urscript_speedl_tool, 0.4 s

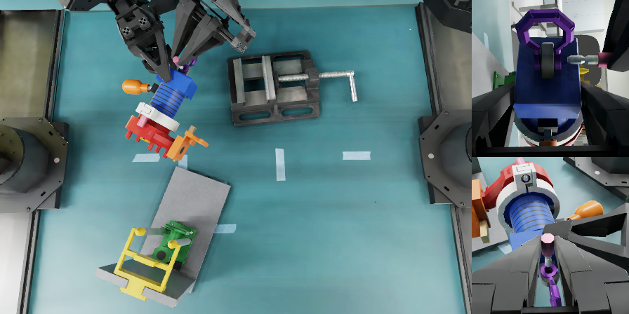R -99 461 275, -63 42 -65, -73 -4 68, 9. L -126 515 259, 52 7 -85, -7 -99 -12, 46. Camera 673, -2 97 23, 100 2 0

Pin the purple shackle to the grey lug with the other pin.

speedl(in_tool([-0.001, 0.001, -0.002, 0.00, 0.00, 0.00]), a=5) # right
rq_move(255) # right
speedl(in_tool([0.000, 0.000, 0.000, 0.00, 0.00, 0.00]), a=5) # left
rq_move(147) # left
